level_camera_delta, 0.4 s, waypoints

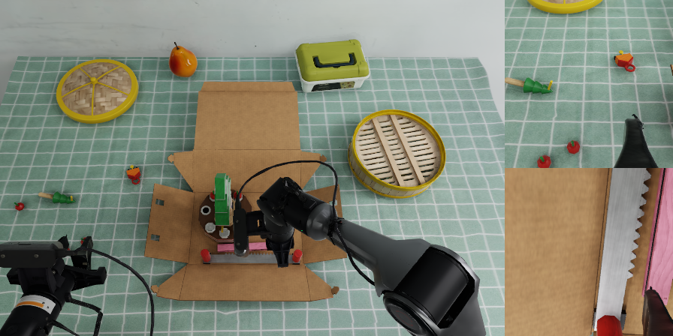R 55 802 255, 4 100 0, -8 0 100, 19. L -303 647 199, 0 52 85, 100 1 0, 35. Camera 851, 0 88 47, 100 0 0

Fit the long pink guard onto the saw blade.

R496490502502500502499 L500500500500500500501
